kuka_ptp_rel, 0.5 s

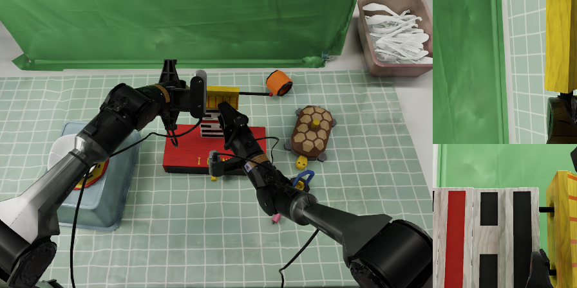R joints 38 98 -45 13 -48 -99, 398 -29 224, 88 47 -2, 2 1 100, 42. L joints -32 99 -93 9 42 60, 438 58 255, 65 -30 -70, -73 3 -69, 6. Camera 6 -30 848, 45 2 -89, 2 -100 -2

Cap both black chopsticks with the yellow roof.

R: PTP_REL {A1 0.03, A2 -0.39, A3 0.54, A4 -0.11, A5 -0.04, A6 0.28}
R: GRIP(42.8)
L: PTP_REL {A1 0.03, A2 -0.20, A3 0.12, A4 -0.06, A5 -0.01, A6 0.04}
L: GRIP(0.0)
